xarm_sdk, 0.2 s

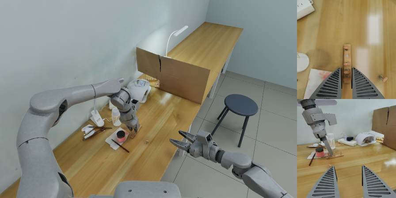R 471 -154 116, 67 66 -34, 70 -71 0, 68. L 572 85 42, 23 -12 -97, -45 -90 0, 26. Camera -125 1 878, 76 0 -64, 2 -100 2
right.set_servo_cartesian([471.2, -153.9, 115.8, 179.8, -70.1, 44.9])
right.set_gripper_position(485)
left.set_servo_cartesian([571.6, 85.4, 41.6, 179.9, -15.0, -26.4])
left.set_gripper_position(186)

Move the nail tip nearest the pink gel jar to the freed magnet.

right.set_servo_cartesian([471.2, -153.9, 115.8, 179.8, -70.1, 45.0])
right.set_gripper_position(496)
left.set_servo_cartesian([571.6, 85.4, 41.6, 179.9, -15.0, -26.5])
left.set_gripper_position(198)
